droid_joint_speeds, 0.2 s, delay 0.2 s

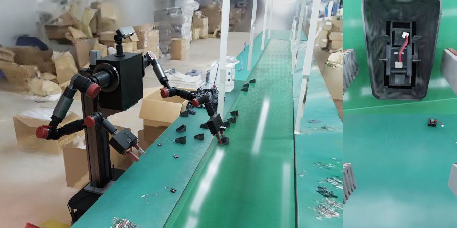R joints 65 -69 -69 -136 27 63 1, 313 -414 110, 79 -2 -61, -1 -100 3, 70. L joints -132 -115 117 -44 12 69 -32, 632 130 13, 43 -5 -90, -11 -99 0, 65. Camera 940 -1678 849, -32 88 -34, 94 34 0

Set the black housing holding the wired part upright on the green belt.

[0.00, 0.00, 0.00, 0.00, 0.00, 0.00, 0.00, 0.00, 0.23, 0.00, 0.05, -0.83, 0.08, 0.64, 0.12, 0.09]
